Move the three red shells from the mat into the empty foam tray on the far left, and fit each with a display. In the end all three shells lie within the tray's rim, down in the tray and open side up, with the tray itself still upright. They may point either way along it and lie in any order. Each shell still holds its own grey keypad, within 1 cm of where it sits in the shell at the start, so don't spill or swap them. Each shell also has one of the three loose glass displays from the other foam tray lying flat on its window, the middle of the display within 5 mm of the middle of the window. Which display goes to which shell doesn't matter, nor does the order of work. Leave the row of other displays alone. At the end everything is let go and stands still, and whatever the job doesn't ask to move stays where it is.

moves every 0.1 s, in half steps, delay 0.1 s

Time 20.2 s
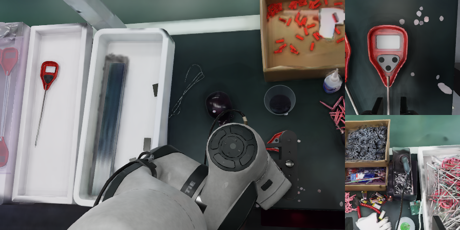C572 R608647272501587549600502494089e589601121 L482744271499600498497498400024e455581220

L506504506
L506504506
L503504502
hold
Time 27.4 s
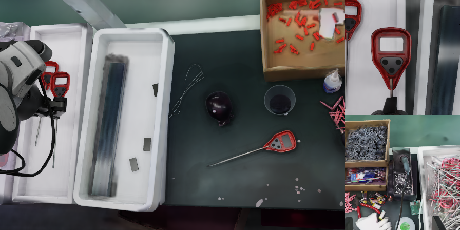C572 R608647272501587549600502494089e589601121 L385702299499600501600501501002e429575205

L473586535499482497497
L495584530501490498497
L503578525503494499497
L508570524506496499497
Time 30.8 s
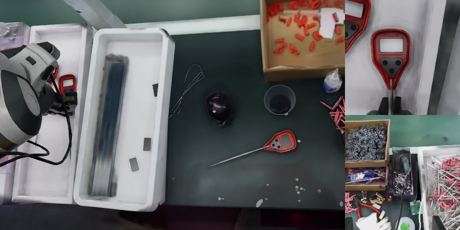C572 R608647272501587549600502494089e589601121 L384720305500600501600500509012e428580220

L554386482498524499512
L595384470497534501512
L643418458496546500509
L671452447496554500500
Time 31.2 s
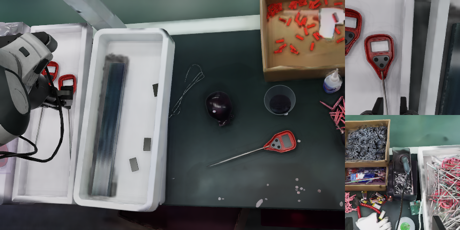C572 R608647272501587549600502494089e589601121 L393705304500600502600500495024e430576210

L683480439496560500500
L680494436496564502500
L674496438496566502500
L670494442498568503500
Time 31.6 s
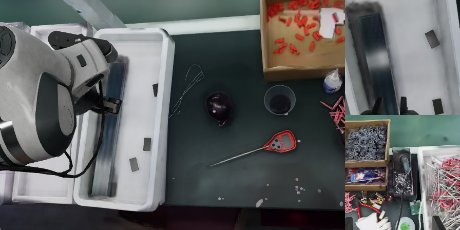C572 R608647272501587549600502494089e589601121 L422703298501600500593499464024e434573198

L668492448501570503500
L667490450501572503500
L667492454502572501500
L668494455502570501500
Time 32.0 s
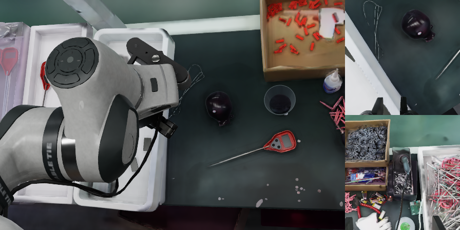C572 R608647272501587549600502494089e589601121 L449703291500600499574499433024e436572192

L666512458502566501500
L665530460501562498500
L645570466501556498500
L625606475499550497500
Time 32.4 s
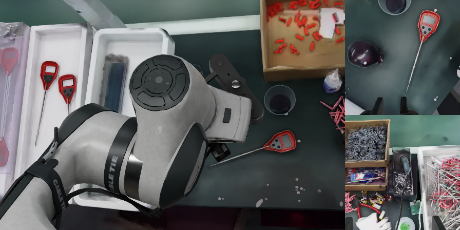C572 R608647272501587549600502494089e589601121 L474705284499600501548501412024e440573193

L584628487497540498500
L554636497496532500500
L527616505496520500500
L515592510497514501500
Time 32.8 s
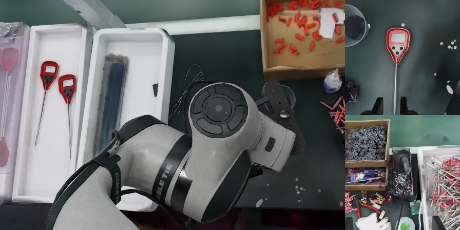C572 R608647272501587549600502494089e589601121 L484722281500600501531501405024e445574203

L510556511497508501500
L508528514
L508510517
L508502517
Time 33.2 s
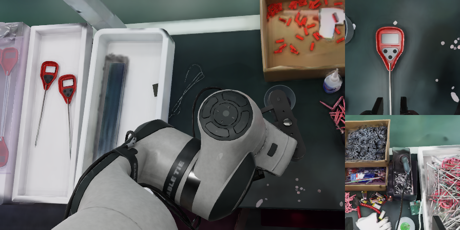C572 R608647272501587549600502494089e589601121 L484729280500600500529499404024e448576211

L506502516
L504504512
L504506509
L501506506
